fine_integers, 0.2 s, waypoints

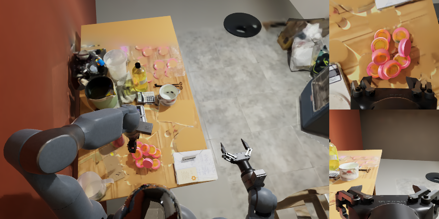R 421 -325 174, 93 28 -26, 28 -96 -4, 103. L 373 135 143, 0 1 -100, -100 9 0, 72. Camera 16 -27 1146, 49 3 -87, 7 -100 1
42122,-32510,17351,-23253,-2952,-17802,10320,37343,13477,14298,-21139,23154,73,7216

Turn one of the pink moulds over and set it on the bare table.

42122,-32510,17351,-23253,-2952,-17802,10320,36692,12638,14043,-18803,24788,517,7181
